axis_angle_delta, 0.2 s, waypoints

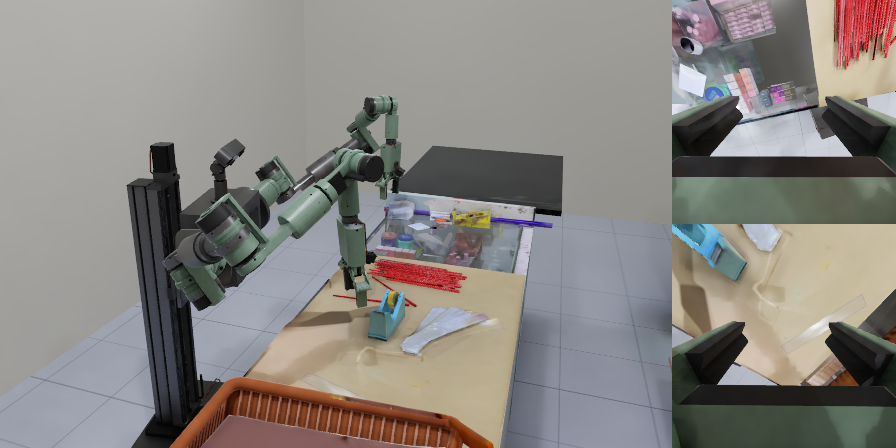R 519 -431 196, 7 3 -100, 43 -91 0, 75. L 540 379 195, 0 -1 -100, -42 -91 1, 75. Base. Head 0 41. Camera 667 -1668 835, -15 93 -34, 99 16 0

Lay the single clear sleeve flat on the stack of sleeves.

right position: 0.0 0.0 0.0
left position: 0.0 0.0 0.0; rotation: 0.79 0.26 -0.55 0.1
base: 0.8 -0.6 0.2
